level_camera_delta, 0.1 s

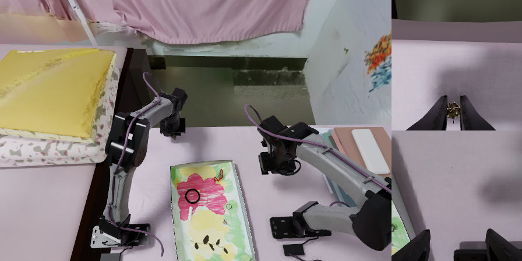R 249 786 292, 0 100 -1, 100 0 5, 49. L -107 898 497, 0 100 1, 100 0 4, 11. Camera 912, -1 86 50, 100 2 0

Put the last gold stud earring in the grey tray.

R500500500500500500501 L499506493498500501491
